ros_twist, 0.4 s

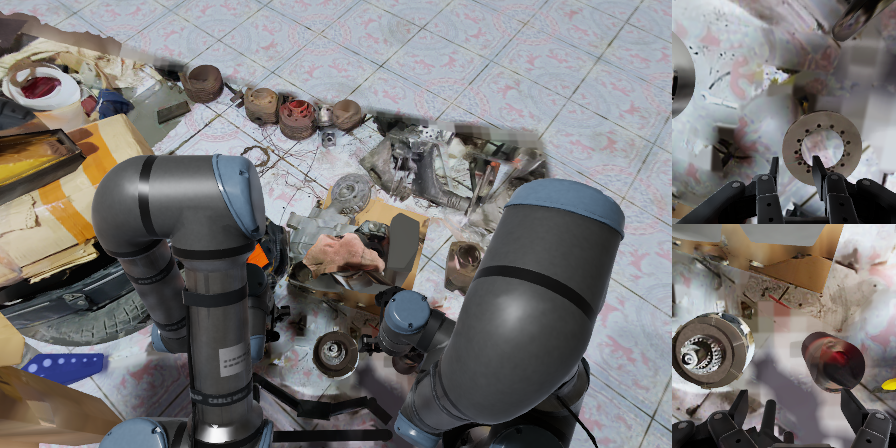R 243 -132 152, 0 0 -100, 0 -100 0, 88. L 333 177 50, 0 0 -100, -14 99 0, 36. Camera -16 -6 1248, 48 1 -88, 2 -100 1

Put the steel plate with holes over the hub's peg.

right_twist: {linear: {x: 0.063, y: -0.199, z: 0.097}, angular: {x: 0.00, y: 0.00, z: 0.00}}
right_gripper: {position: 0.088}
left_twist: {linear: {x: 0.000, y: 0.000, z: -0.046}, angular: {x: 0.00, y: 0.00, z: 0.00}}
left_gripper: {position: 0.035}
